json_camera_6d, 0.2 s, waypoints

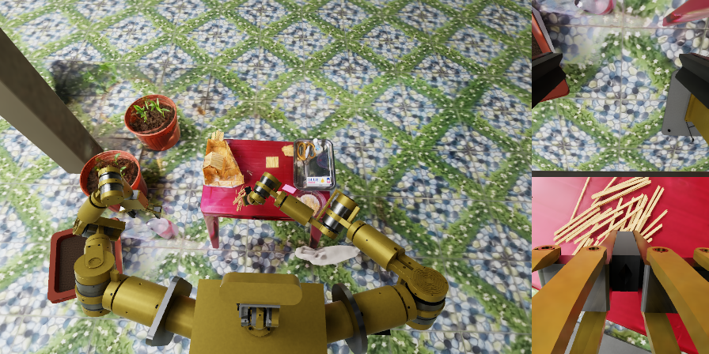R -85 105 1414, -15 8 99, 95 -27 17, 0. L -505 170 1265, -4 47 88, 100 3 3, 91. Camera 1323, 2 -47 -88
{"right": {"position": [-0.085, 0.105, 1.414], "rotation": [-0.282, -0.959, 0.038, 0.948, -0.272, 0.166], "gripper": 0.000}, "left": {"position": [-0.505, 0.170, 1.265], "rotation": [0.011, -0.880, 0.474, 0.999, 0.027, 0.026], "gripper": 0.091}}

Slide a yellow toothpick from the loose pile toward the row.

{"right": {"position": [-0.086, 0.105, 1.416], "rotation": [-0.282, -0.959, 0.038, 0.947, -0.272, 0.168], "gripper": 0.000}, "left": {"position": [-0.505, 0.169, 1.265], "rotation": [0.011, -0.880, 0.475, 0.999, 0.026, 0.026], "gripper": 0.091}}
